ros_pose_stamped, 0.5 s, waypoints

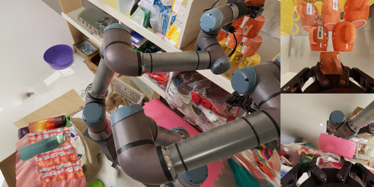R 253 -344 1077, 0 0 -100, -1 100 0, 88. L 691 -213 1309, 90 -44 -7, 44 90 -1, 72. Camera -248 -144 1723, 49 28 -82, 49 -87 0
right_pose: {position: {x: 0.2534, y: -0.3439, z: 1.0770}, orientation: {x: 0.005, y: -1.000, z: -0.002, w: 0.001}}
right_gripper: {position: 0.0876}
left_pose: {position: {x: 0.6905, y: -0.2134, z: 1.3089}, orientation: {x: 0.162, y: 0.712, z: -0.155, w: 0.665}}
left_gripper: {position: 0.0721}

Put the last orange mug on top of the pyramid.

right_pose: {position: {x: 0.2534, y: -0.3439, z: 1.0767}, orientation: {x: 0.003, y: -1.000, z: -0.001, w: 0.003}}
left_pose: {position: {x: 0.6941, y: -0.2142, z: 1.3074}, orientation: {x: 0.160, y: 0.722, z: -0.144, w: 0.658}}
left_gripper: {position: 0.0314}
